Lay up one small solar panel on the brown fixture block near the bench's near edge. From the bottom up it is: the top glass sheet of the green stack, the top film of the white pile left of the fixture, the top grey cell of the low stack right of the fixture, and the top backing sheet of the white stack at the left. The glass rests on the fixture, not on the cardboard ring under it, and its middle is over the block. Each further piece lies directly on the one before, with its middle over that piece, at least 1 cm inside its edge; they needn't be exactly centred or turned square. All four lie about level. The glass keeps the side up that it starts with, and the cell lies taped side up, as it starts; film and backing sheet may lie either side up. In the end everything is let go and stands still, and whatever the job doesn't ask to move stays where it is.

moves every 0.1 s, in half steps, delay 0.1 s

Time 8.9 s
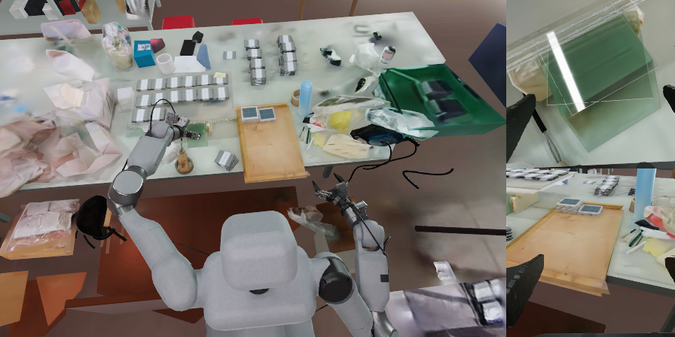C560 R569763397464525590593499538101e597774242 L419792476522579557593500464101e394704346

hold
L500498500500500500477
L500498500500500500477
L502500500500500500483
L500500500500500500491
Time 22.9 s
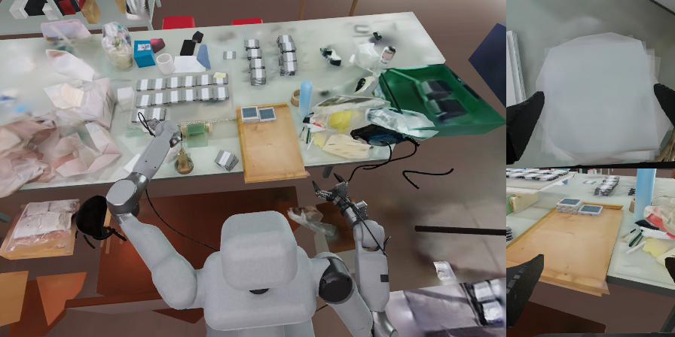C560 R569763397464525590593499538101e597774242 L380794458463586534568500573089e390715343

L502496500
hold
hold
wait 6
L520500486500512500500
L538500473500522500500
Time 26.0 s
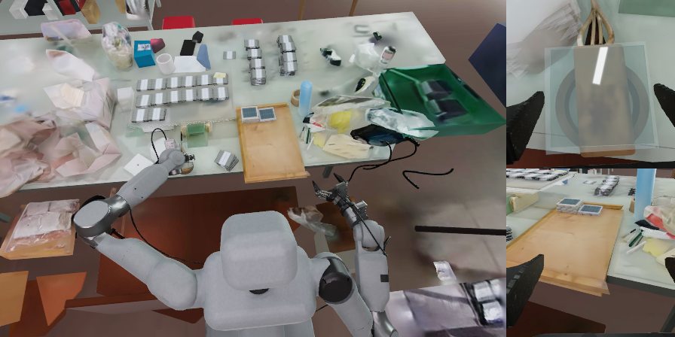C560 R569763397464525590593499538101e597774242 L408798437488586549597500525089e373710323

L500506498498500500512
L500506500500500502510
L500504500
L500504498
hold
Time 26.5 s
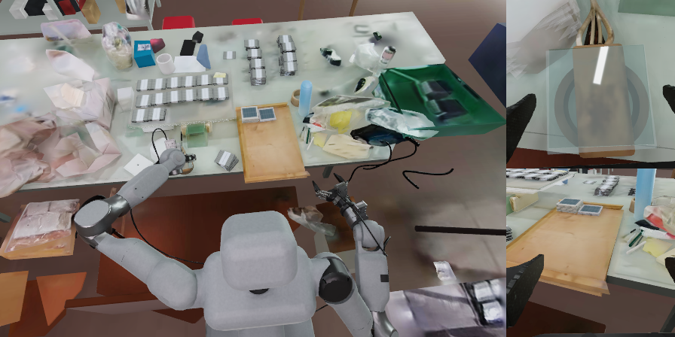C560 R569763397464525590593499538101e597774242 L409798437488586549597500525100e373710324

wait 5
L510488501500504500500
L518476502500508500500
L545478510500516498500
L567486515502522498500
L557494512502518500500
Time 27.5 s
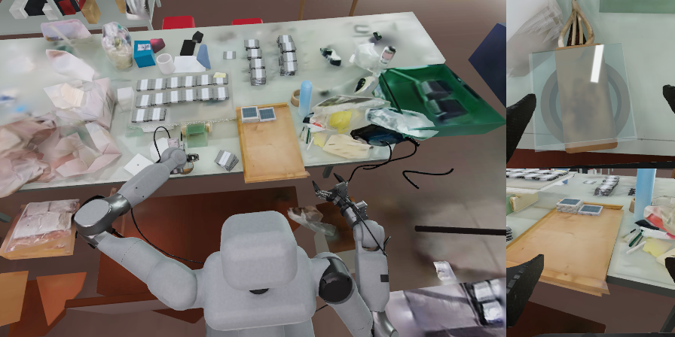C560 R569763397464525590593499538101e597774242 L417797438493587550599500514100e375709325

L558496508500518500500
L565496511500522500500
L573494512500526500500e521480527
L571494511500526500500e523476527
L565494515502524500500
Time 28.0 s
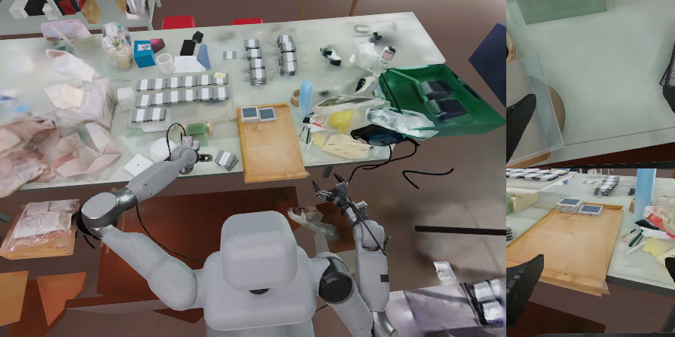C560 R569763397464525590593499538101e597774242 L435796440503587550600500493100e379707331

L567496513502522500500
L567498511500524500500
L569498511500524500500e532474532
L557498514500518500500e532468530
L533494510502512502500
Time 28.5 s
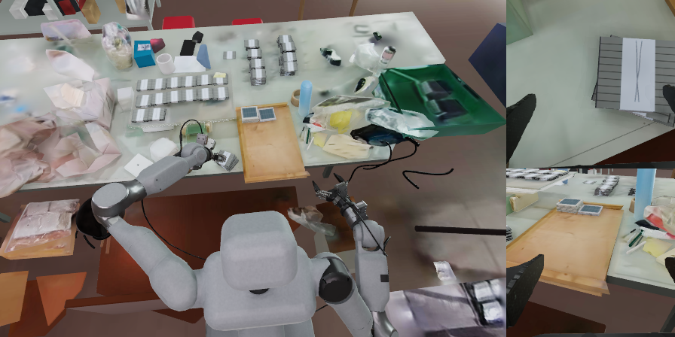C560 R569763397464525590593499538101e597774242 L453797442514587548596499472100e385704338

L523498511502512502500
L527502508500512500500e522474517
L527502508500510500500e526466518
L515500508502510502500
L505504507
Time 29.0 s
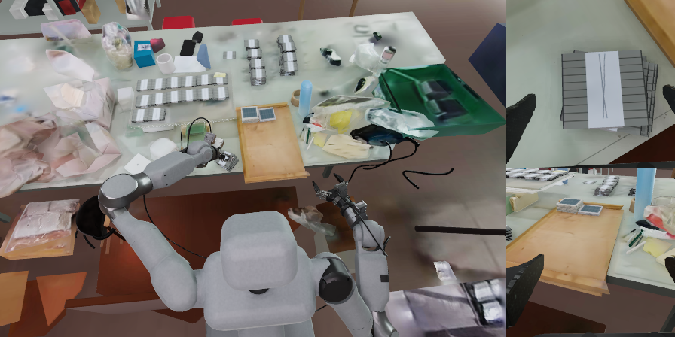C560 R569763397464525590593499538101e597774242 L460798443519587546593500462100e391699342

L501508504e517478508
L501512504e521474511
L497510504
L499508506
L501506504
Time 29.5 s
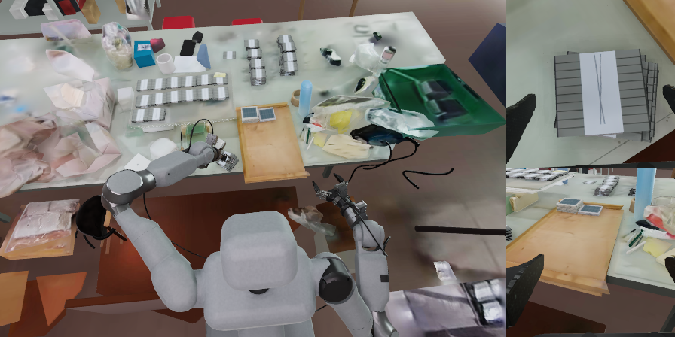C560 R569763397464525590593499538101e597774242 L461800444519586547592500462100e394695344

L500504502e513484506
Le512482504
L496494503
L499494504
L499496504
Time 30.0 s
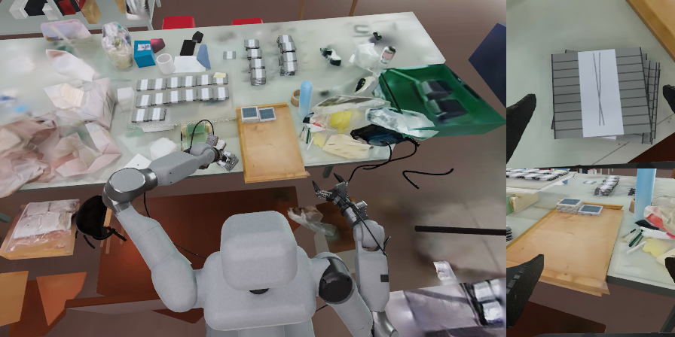C560 R569763397464525590593499538101e597774242 L461802444519587546592500462100e395694345

L500496502
hold
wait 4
L502504500
L502508500
L502508498
